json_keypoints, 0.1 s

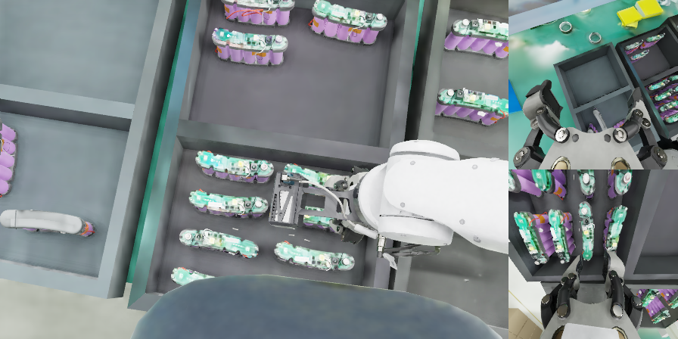R 309 -79 149, 1 24 -97, 100 1 1, 38. L 453 442 367, 73 -33 -60, -39 -92 3, 121. Camera 190 24 1049, 17 3 -98, 15 -99 0
{"right": {"points": [308.1, -107.3, 265.7, 280.4, -79.1, 148.8, 338.3, -78.8, 149.5]}, "left": {"points": [365.2, 480.7, 438.5, 425.7, 376.9, 368.4, 480.4, 506.3, 364.9]}}

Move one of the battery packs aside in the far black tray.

{"right": {"points": [299.3, -81.1, 257.2, 270.2, -52.8, 140.5, 329.1, -52.5, 140.8]}}
